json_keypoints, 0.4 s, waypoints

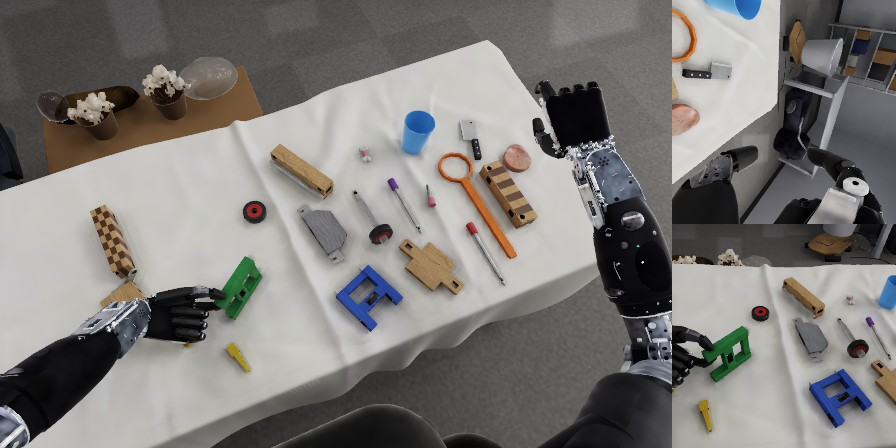R 442 -501 230, 83 -30 -47, 50 5 86, 42, tips 28 8 145, 17 72 142, 2 26 75, -14 30 76, -32 34 79. L 386 74 73, -20 -97 12, -7 -11 -99, 15, tips -16 28 139, -5 68 135, 6 33 70, 22 35 69, 39 39 69. Camera 125 -7 764, 41 -18 -89, -39 -92 1
{"right": {"points": [342.1, -465.4, 285.8, 426.3, -503.2, 203.1, 457.5, -499.8, 256.5], "thumb": [28.3, 8.1, 145.4], "index": [16.7, 72.1, 142.3], "middle": [1.8, 26.4, 74.6], "ring": [-14.4, 29.7, 76.1], "little": [-31.7, 33.5, 78.7]}, "left": {"points": [410.2, 190.7, 58.6, 385.1, 72.0, 55.4, 387.5, 75.9, 90.5], "thumb": [-15.8, 28.5, 138.9], "index": [-5.0, 68.1, 134.8], "middle": [5.7, 33.0, 69.5], "ring": [22.1, 34.6, 68.6], "little": [38.7, 38.8, 69.5]}}

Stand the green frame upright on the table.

{"right": {"points": [342.1, -465.3, 285.7, 426.8, -503.1, 203.9, 457.0, -499.8, 255.7], "thumb": [28.4, 7.3, 145.5], "index": [16.8, 72.4, 142.4]}, "left": {"points": [411.3, 188.6, 60.6, 385.0, 69.4, 47.3, 388.1, 74.3, 98.8], "thumb": [-15.8, 28.1, 139.0]}}
